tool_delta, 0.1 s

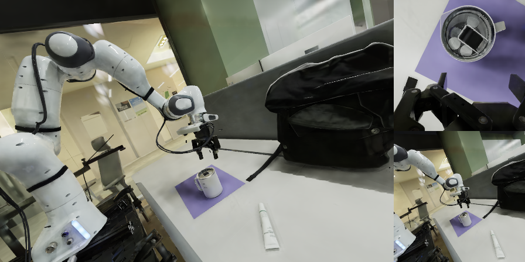R -57 284 694, -14 98 -16, -76 0 65, 88. Camera 419, -8 19 98, 92 38 0

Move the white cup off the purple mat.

R523516495495490528500
